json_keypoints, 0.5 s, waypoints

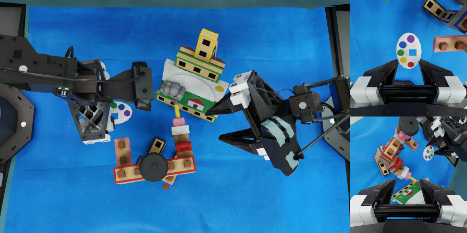R -50 -74 226, -8 77 -63, 71 49 51, 52. L -6 156 151, -1 -6 -100, -99 -12 1, 44. Camera -163 15 770, 23 -1 -97, 0 -100 1
{"right": {"points": [-40.3, -166.4, 301.9, -75.9, -91.7, 207.8, -24.9, -56.2, 244.4]}, "left": {"points": [-5.6, 163.8, 270.6, -38.4, 152.4, 151.3, 25.6, 160.1, 150.4]}}

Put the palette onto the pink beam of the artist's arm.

{"right": {"points": [-40.3, -166.1, 302.1, -75.6, -91.4, 208.0, -24.9, -56.1, 244.3]}, "left": {"points": [-52.0, 143.5, 295.7, -59.5, 131.4, 176.1, -39.8, 135.0, 176.2]}}
